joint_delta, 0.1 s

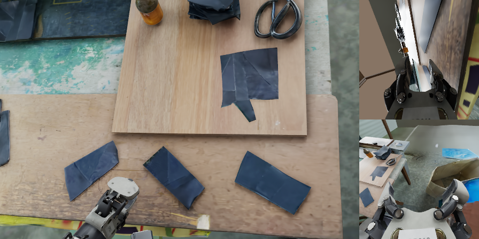R joints -80 -58 121 -131 -35 -8 79, 453 -354 283, 93 23 -28, 24 -97 -1, 126. L joints 53 8 7 -126 118 29 -13, 330 318 52, 83 -39 -40, -38 14 -92, 45. Camera 165 5 885, 34 24 -91, 8 -97 -23

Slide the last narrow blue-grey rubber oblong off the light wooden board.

L487515475508487449534501
